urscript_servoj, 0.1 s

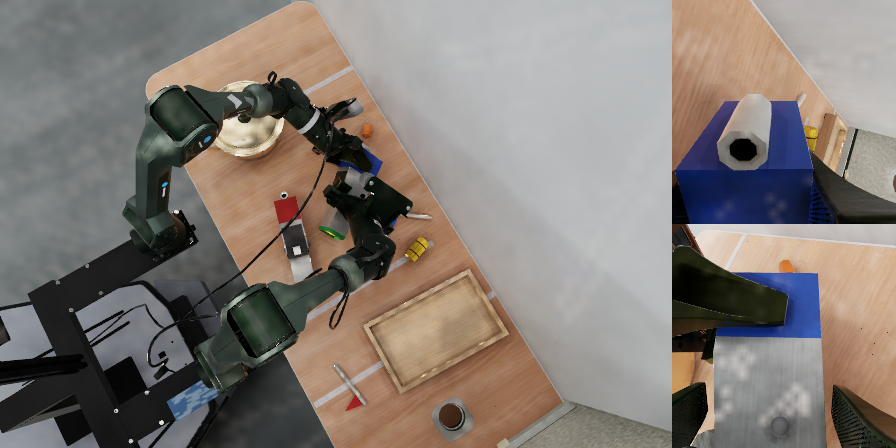R joints 3 110 -63 62 49 -65, 380 23 81, 21 70 -68, 49 -68 -55, 75. L joints 12 119 -64 -76 57 36, 422 68 66, 39 -74 -54, 32 -44 84, 48. Camera 213 -201 1102, 10 18 -98, 87 -49 0
servoj([0.0471, 1.9184, -1.0928, 1.0892, 0.8509, -1.1322]) # right
rq_move(63) # right
servoj([0.2037, 2.0706, -1.1136, -1.3320, 0.9975, 0.6239]) # left
rq_move(133) # left

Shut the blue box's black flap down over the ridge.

servoj([0.0249, 1.8923, -1.0870, 1.0624, 0.8743, -1.1129]) # right
rq_move(62) # right
rq_move(246) # left
